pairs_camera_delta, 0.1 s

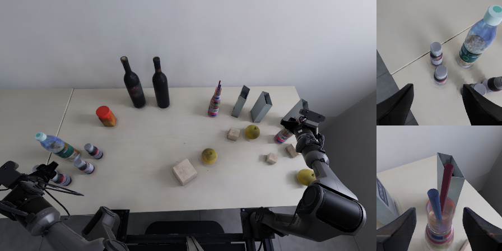R 489 -14 783, 36 -40 84, 90 40 -20, 59. L -509 182 593, -55 5 83, 55 -73 41, 64. Camera 861, 2 -48 -88

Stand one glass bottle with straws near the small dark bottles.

R: position x=+1 y=-1 z=+0 rotation rx=+0.4 ry=+0.1 rz=-0.1 grip=-1 | L: position x=-13 y=+9 z=+2 rotation rx=-0.2 ry=-1.3 rz=-2.6 grip=+1
